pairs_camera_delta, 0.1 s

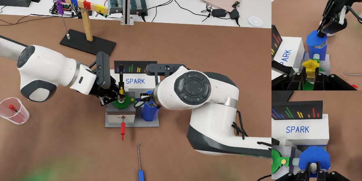R 73 29 732, -10 8 99, 99 -1 10, 17. L -55 12 724, 72 27 64, 10 87 -48, 21. Camera 848, 7 -49 -87

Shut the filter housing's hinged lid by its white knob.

R: position x=-1 y=+22 z=+15 rotation rx=+4.1 ry=+0.3 rz=+1.4 grip=-17 | L: position x=+0 y=+0 z=+0 rotation rx=+0.1 ry=+0.1 rz=+0.1 grip=-20
